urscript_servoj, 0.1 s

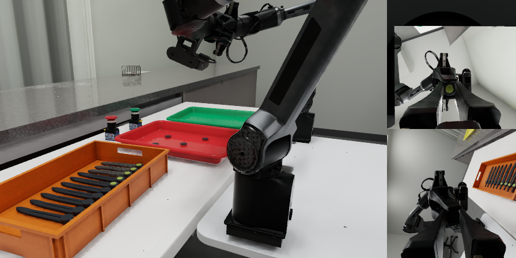R joints 22 69 -47 92 59 -34, 193 -9 323, 13 98 -12, 36 -16 -92, 20. L joints -20 69 -41 -91 60 -53, 192 13 321, 13 -98 -16, 93 6 36, 20. Camera -89 745 293, 39 -88 -27, -91 -41 0
servoj([0.3847, 1.2036, -0.8230, 1.6131, 1.0310, -0.5868]) # right
rq_move(205) # right
servoj([-0.3460, 1.1987, -0.7232, -1.5926, 1.0394, -0.9323]) # left
rq_move(205) # left

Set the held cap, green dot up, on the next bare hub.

rq_move(170) # right
servoj([-0.3460, 1.1987, -0.7237, -1.5926, 1.0394, -0.9340]) # left
rq_move(218) # left
